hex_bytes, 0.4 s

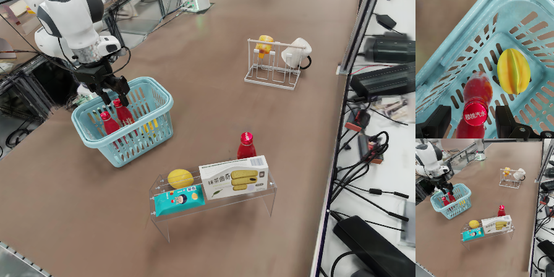R -390 551 677, 0 100 0, 97 0 -23, 52. Camera 727, -8 75 65, 99 11 0

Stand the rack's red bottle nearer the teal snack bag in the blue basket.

7FA7FD5917FD8157F5000
